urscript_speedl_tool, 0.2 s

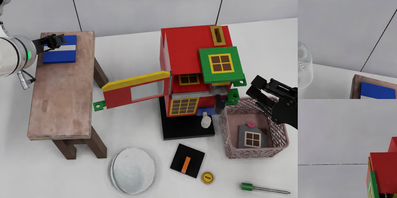R 189 527 298, -77 1 64, 1 100 0, 29. L -212 581 429, 2 75 66, 95 -23 23, 23. Camera 834, 0 88 47, 100 0 0

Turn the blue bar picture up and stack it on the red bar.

speedl(in_tool([0.000, 0.000, 0.000, 0.00, 0.00, 0.00]), a=5) # right
rq_move(128) # right
speedl(in_tool([0.072, 0.021, 0.119, 0.16, -0.13, 0.61]), a=5) # left
rq_move(154) # left
